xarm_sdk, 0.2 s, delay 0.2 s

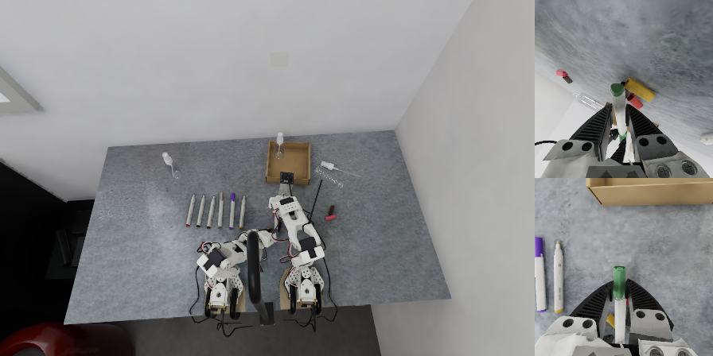R 217 -60 62, 39 11 -92, -9 -98 -15, 11. L 141 -27 34, 52 -54 -66, 30 84 -45, 11. Camera -135 -18 891, 48 0 -88, -4 -100 -2
right.set_servo_cartesian([217.1, -60.4, 61.6, -170.6, -21.8, -8.7])
right.set_gripper_position(80)
left.set_servo_cartesian([140.6, -27.2, 34.0, -145.7, 37.0, -177.2])
left.set_gripper_position(83)

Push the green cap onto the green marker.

right.set_servo_cartesian([204.4, -58.8, 52.4, -170.0, -22.4, -9.1])
right.set_gripper_position(0)
left.set_servo_cartesian([144.1, -28.3, 37.5, -146.1, 36.7, -177.4])
left.set_gripper_position(0)
